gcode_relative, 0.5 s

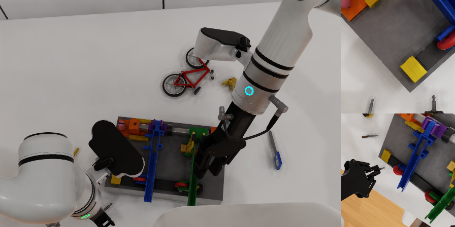R 265 -48 142, -45 42 -79, 23 -80 -56, 30. L 229 153 39, 5 0 -100, -81 -59 -4, 7. Camera 87 33 753, 42 -4 -91, -10 -100 0

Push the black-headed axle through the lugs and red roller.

T1 G91 G1 X0.0 Y0.0 Z0.0 A0.0 B0.0 C0.0 S29.4
T2 G91 G1 X-0.8 Y-27.9 Z9.8 A-2.7 B-2.8 C19.1 S0.0
